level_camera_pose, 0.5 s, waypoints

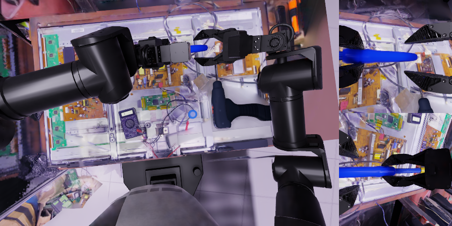R 103 582 236, -70 68 20, -9 -37 92, 53. L 9 613 239, 38 84 38, 10 38 -92, 26. Camera 760, 2 100 3, 100 -2 0
R526645309430568520491463592053 L502653310538584538510538408026

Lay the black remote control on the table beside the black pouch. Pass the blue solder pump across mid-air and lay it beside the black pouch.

R517654311430568520491463592052 L502653310538584538510538408000
